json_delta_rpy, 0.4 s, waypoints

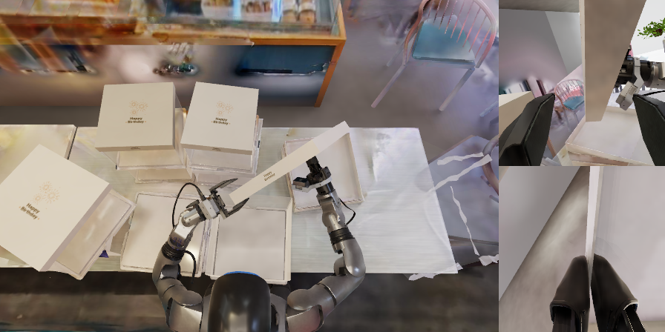R 429 -182 310, 82 44 38, -57 52 63, 2. L 307 17 314, 44 -86 26, -80 -51 -33, 59. Camera 59 -10 1056, 40 0 -92, 0 -100 0

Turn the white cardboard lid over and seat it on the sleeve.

{"right": {"position": {"x": 0.2, "y": -4.1, "z": 15.0}, "rotation": {"roll": 1.2, "pitch": -2.4, "yaw": -0.7}, "grip": 0.00}, "left": {"position": {"x": 5.7, "y": -15.0, "z": 7.0}, "rotation": {"roll": -0.1, "pitch": -1.0, "yaw": 0.4}, "grip": 0.71}}
